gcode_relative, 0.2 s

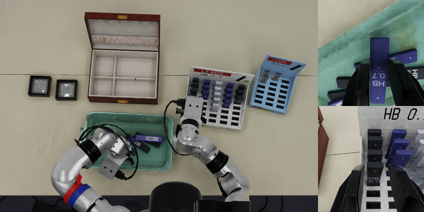R 394 -62 100, 89 -13 -43, -13 -99 2, 29. L 229 154 35, 5 3 -100, 51 86 5, 19. Camera 1 35 1367, 28 1 -96, 3 -100 0

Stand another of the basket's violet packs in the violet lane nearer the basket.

T1 G91 G1 X7.7 Y2.6 Z41.9 A6.5 B0.0 C-0.7 S28.4
T2 G91 G1 X16.6 Y-6.9 Z34.7 A0.2 B-3.7 C1.2 S6.2
